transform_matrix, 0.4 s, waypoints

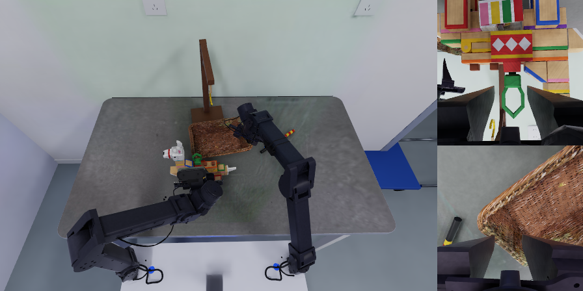R 504 -147 115, 36 4 -93, 40 90 19, 35. L 311 51 187, 92 5 -38, -4 100 3, 39. Camera -92 -8 955, 56 -2 -83, -3 -100 1
right matrix: -0.844 0.398 0.359 0.504 0.441 0.897 0.040 -0.147 -0.306 0.192 -0.932 0.115; gripper: 0.035
left matrix: -0.380 -0.042 0.924 0.311 0.008 0.999 0.049 0.051 -0.925 0.026 -0.379 0.187; gripper: 0.039

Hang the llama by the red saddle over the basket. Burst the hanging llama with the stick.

right matrix: -0.678 0.658 0.328 0.508 0.628 0.750 -0.205 -0.203 -0.382 0.067 -0.922 0.096; gripper: 0.034
left matrix: -0.353 -0.069 0.933 0.313 -0.006 0.997 0.072 0.056 -0.936 0.020 -0.353 0.192; gripper: 0.038
